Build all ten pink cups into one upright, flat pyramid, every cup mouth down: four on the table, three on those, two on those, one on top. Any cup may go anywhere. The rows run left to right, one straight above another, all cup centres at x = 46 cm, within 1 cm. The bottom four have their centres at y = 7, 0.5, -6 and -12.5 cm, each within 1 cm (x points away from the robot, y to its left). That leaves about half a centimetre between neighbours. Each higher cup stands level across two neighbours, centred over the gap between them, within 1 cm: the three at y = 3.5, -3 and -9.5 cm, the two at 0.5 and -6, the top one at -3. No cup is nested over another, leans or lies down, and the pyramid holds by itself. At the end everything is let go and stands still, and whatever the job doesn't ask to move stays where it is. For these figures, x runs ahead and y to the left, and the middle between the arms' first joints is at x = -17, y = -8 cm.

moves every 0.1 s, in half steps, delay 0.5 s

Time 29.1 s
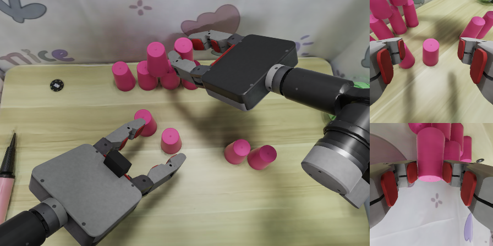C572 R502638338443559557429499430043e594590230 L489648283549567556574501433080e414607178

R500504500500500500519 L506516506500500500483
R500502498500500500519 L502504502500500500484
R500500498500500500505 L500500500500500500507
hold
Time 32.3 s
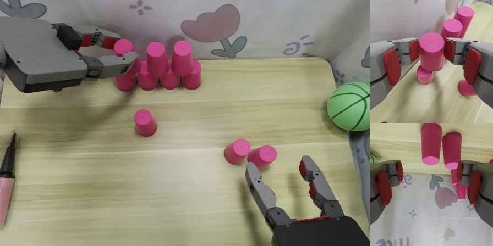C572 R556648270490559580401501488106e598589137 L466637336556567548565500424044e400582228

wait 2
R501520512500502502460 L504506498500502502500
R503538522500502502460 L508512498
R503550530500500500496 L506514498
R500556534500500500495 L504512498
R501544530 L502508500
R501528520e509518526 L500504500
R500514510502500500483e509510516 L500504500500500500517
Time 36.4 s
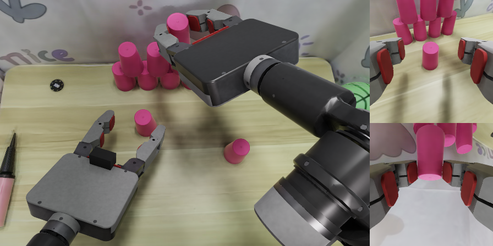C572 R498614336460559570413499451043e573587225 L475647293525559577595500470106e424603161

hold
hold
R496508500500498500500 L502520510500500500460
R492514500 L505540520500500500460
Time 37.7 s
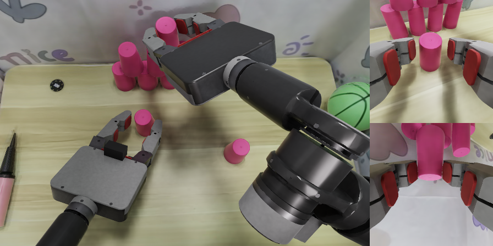C572 R492619338459559569414500449043e577584231 L477661299525559577595500469066e423604167

R513478479 Le486504507
R528484467500496500500 Le484504509
R542492460498494498500
R565536473498494498540
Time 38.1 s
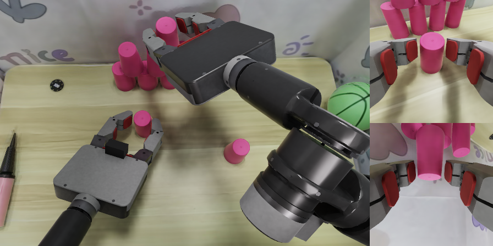C572 R492619338458559569414500448060e578584232 L476662300523559577595501470044e420605170

R579570486500494500540
R590596504506506504519 L500480504500502500500
R587606516514516509506e545568392 L502460508500504498500
R570598495514516507500e518560375 L503424524502510498500
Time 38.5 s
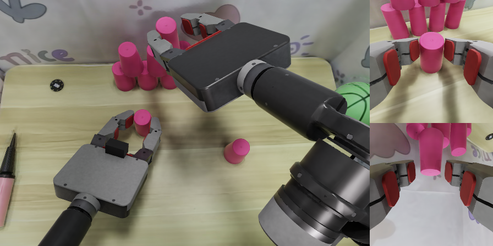C572 R496615333457559568415500447060e582587230 L476662300523559577595501470044e419606171

R555582477512516507500 L500400536500516500500
R540562462512514507500 L502382550502520498500
R532554447510510504500 L501378556502522498500e489486608
R531542433508508502500 L499388558502520500500e493474612
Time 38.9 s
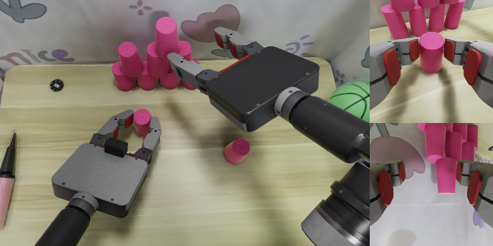C572 R511629332456555571415500448104e594597219 L476659301524559577595501469044e418606173

R532536423506510502500 L499398556500520498500
R537528400500510502500 L498416554502522500500
R546526374496508500500 L491430556502522500500
R546512368492506498500 L490452552500520500500
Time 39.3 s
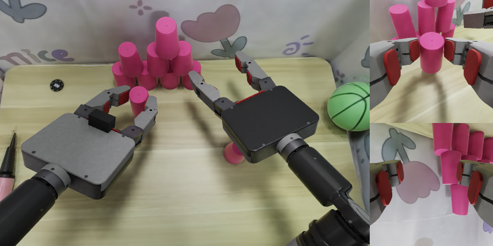C572 R522642328462546580410500457106e596606197 L476642307532559574591500460044e414606185

R546506366488506495500 L488460553500520500500
R533498387490502498500 L488474549500520502500
R528500413490502498500 L484486547500518502500
R521498431492502498500 L490500538500516500500
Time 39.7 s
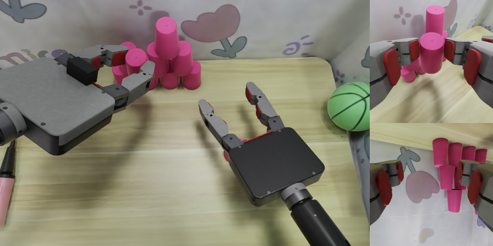C572 R528648312466541585407500463106e590604170 L477621318545559567583500444044e410599208

R517496445494500498500 L490504536500512500500
R509498470 L495512522498508502500
R502502490 L497514516
R500500500e518510509 L500510506e508500500
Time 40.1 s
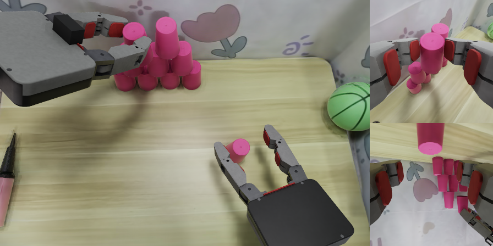C572 R538649284470547583406499467106e593593144 L476613329557559558571500430043e400587224

Re518510509 L498504500
hold
L496502500
L496502500
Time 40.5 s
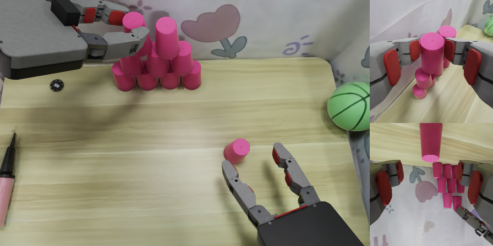C572 R541648275471550582406499467106e596587137 L475615336561559553565501424043e396580230

hold
hold
hold
hold
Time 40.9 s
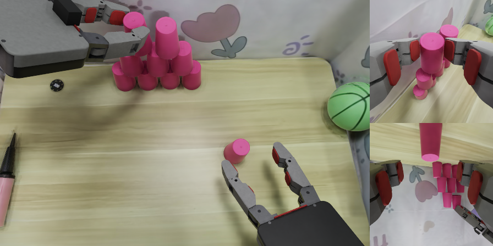C572 R541648275471550582406499467106e598588137 L475615336561559553565501424043e397580230

hold
R496520510500502500460 L498508500
R493540520500502500460 L496516500500502498500
R493552528 L498518498
R490560534 L498518500
R493544528e508530540 L500510500
R497530520 L500506500
R496514508500500500476 L500504500500500500518
R500504502500500500478 L500502500502500500518
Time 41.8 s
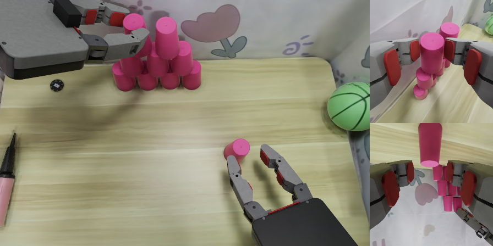C572 R540654277472550582405499468067e596590140 L475617336562559552564500423043e396580229

L500500500500500500505
L500500498
L488484491500500500540
L479474481500498500540
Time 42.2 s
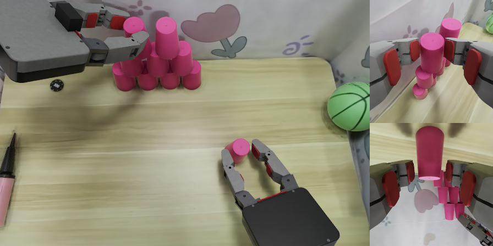C572 R538662282472550582405499468066e596595147 L475619336562559552564500423043e396581229

R500500500500500500505 L467470474500490502519
L463468470498484504506
R500500500500500500505 L457482472496474504500
L457492474496466504500
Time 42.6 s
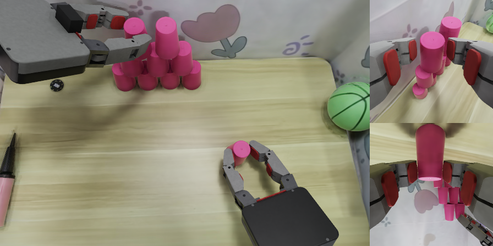C572 R538662282472550582405499468045e597596148 L475620336562559552564500423060e396581229

R500494502 L455500470496464504500
R500488504 L456496466498464502500
R498478510 L465498470500472498500e546532464
R495472514 L473498475502478498500e542530462
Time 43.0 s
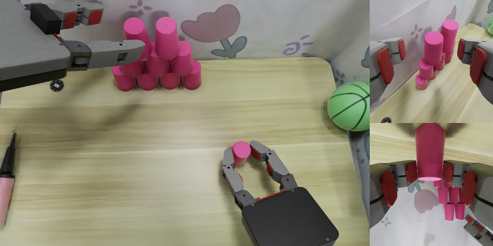C572 R538662282472550582405499468042e597596148 L468613331557560556570500428104e394584226

R493458528500498502500e513518525 L483502481502486498500
R490452540498494502500e534534548 L488500489502492498500
R479430559500490502500 L494502494
R481414575502490500500
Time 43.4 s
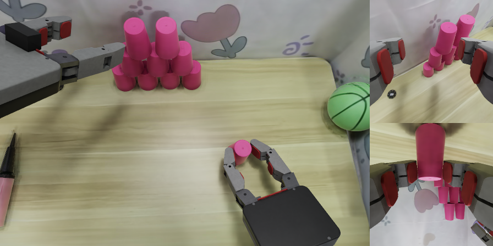C572 R539661283472550582405500467043e596596148 L456612324537563569588501452106e402592218

R472404585502488502500
R472398591502488502500
R466390589502490500500e464510636
R466388589504490500500e446494632 Le512500499
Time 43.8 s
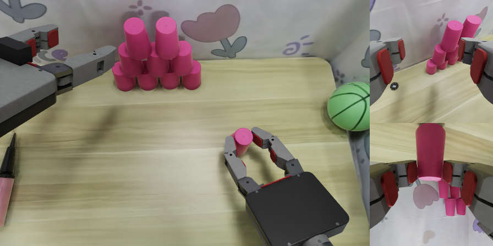C572 R538652290470551580406500465043e597599155 L452612321531561573592500461106e407596213

R452392576502490502500 Le514500499
R450386576502490502500
R435392567502490502500
R425396563502492500500
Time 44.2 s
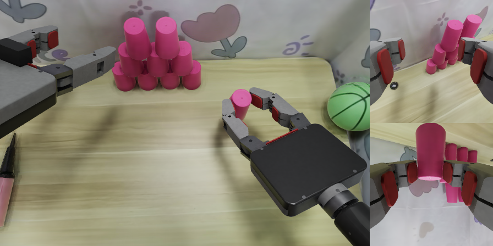C572 R533634307464552577409500458043e598606181 L452612321531561573592500461106e407597213

R402414550
R388428541
R389456529e459438556
R399478521e474444547
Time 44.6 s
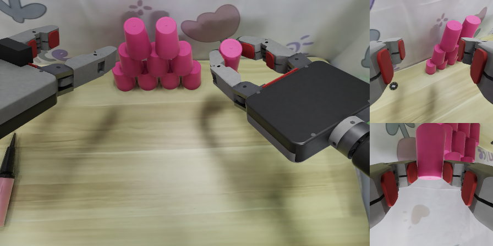C572 R522611323457551575413500451043e587601208 L453611321531561573592500461106e408597212

R423490518502502498500
R439500513 Le514500499
R464508508e503478522 Le516500499
R484510505e521486527
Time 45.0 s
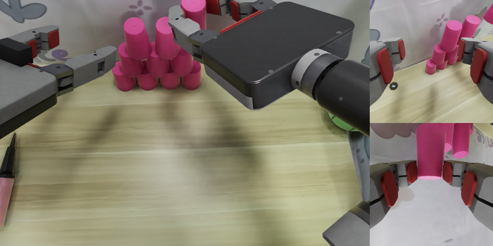C572 R501596333455551574414499448043e574588224 L453611321531561573592500461106e408597212

R496506506
hold
hold
hold
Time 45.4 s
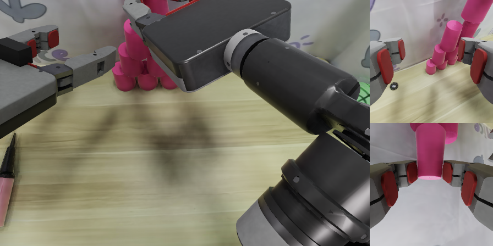C572 R487594337456551574414500449043e569580230 L453611321531561573592500461106e410597212

hold
hold
hold
R498506500
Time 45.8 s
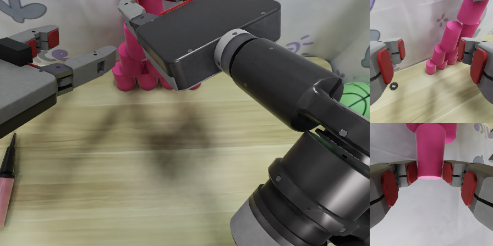C572 R485596337457551574414500449043e571578233 L453611321531561573592500461106e410597212

R496512498
R498514498
R498514500e516502509
R500510500e515498513
R502506502
